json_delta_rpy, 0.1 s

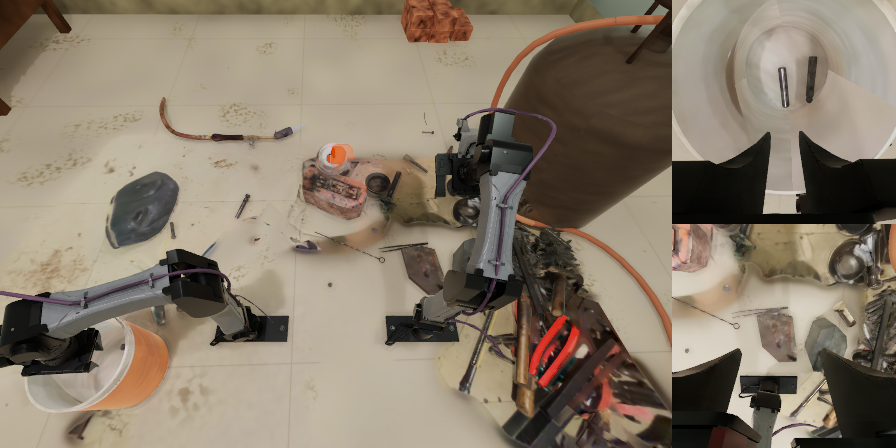R 276 -296 309, 50 0 -86, 2 -100 1, 87. L -103 541 211, -5 37 -93, 100 9 -2, 31. Camera -193 19 944, 51 -1 -86, 0 -100 2

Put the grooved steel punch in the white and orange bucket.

{"left": {"position": {"x": 14.2, "y": 8.3, "z": 10.2}, "rotation": {"roll": 0.2, "pitch": 0.7, "yaw": -3.8}}}
